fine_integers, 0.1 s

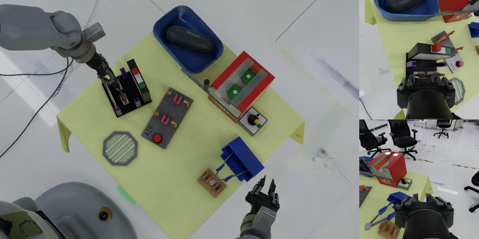R 619 -336 192, 70 25 -67, 34 -94 -1, 22. L 513 236 75, 13 -42 -90, -29 -88 37, 49. Camera 361 -228 1448, 15 16 -98, 72 -69 0
61944,-33619,19151,-27027,-4643,-12091,2183,51330,23587,7511,26906,-3679,2634,4913

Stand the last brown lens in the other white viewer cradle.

61959,-33620,19160,-27032,-4636,-12076,2238,51402,23664,7406,26904,-3655,2636,6413
